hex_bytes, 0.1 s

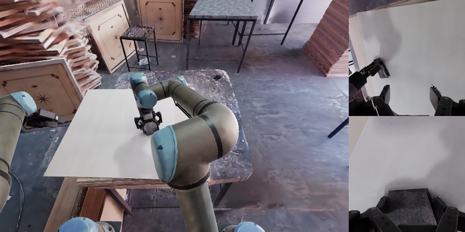R -145 804 572, 9 96 -25, -95 2 -30, 74. L -513 604 474, 60 75 28, -80 60 10, 66. Camera 895, -2 77 64, 100 2 0

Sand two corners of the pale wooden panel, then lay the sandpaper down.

7C47E47EC8008008004D780184180582D80A7E73FF
